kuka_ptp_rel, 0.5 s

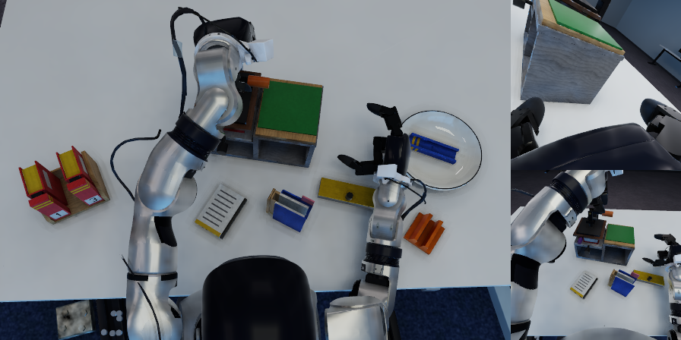R joints -9 -21 -14 -1 -5 7 0, 368 -208 92, 62 76 -19, 74 -48 48, 97, tips -19 25 128, -22 137 126, -49 43 59. L joints -105 15 -54 53 12 43 -47, 412 2 237, -6 -31 -95, 98 -19 0, 49, tips 10 53 128, 12 112 136, 46 40 57. Camera 1 0 849, 36 -1 -93, -2 -100 0

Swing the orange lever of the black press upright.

L: PTP_REL {A1 -1.34, A2 -3.81, A3 -0.44, A4 5.93, A5 0.29, A6 -1.92, A7 0.30}
L: GRIP(45.6)
